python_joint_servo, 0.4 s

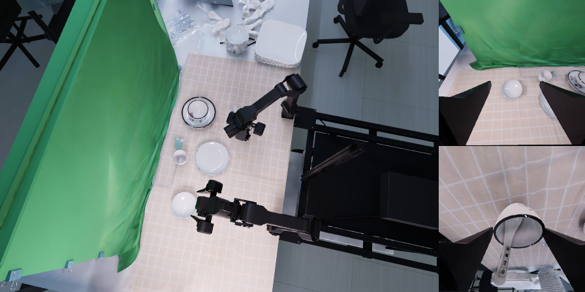R joints 40 100 70 -73 11 -38, 217 -162 70, -4 -29 -95, 98 -19 2, 85. L joints -1 72 83 -49 1 1, 357 290 315, 78 -3 -63, -4 -100 0, 86. Camera 258 353 1322, 5 -29 -96, -98 -19 0
right.servo_j([0.692, 1.748, 1.221, -1.271, 0.196, -0.657])
right.gripper.move(0.085)
left.servo_j([-0.020, 1.260, 1.444, -0.862, 0.020, 0.014])
left.gripper.move(0.086)

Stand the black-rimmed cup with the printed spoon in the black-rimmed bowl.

right.servo_j([0.690, 1.752, 1.225, -1.274, 0.196, -0.659])
right.gripper.move(0.033)
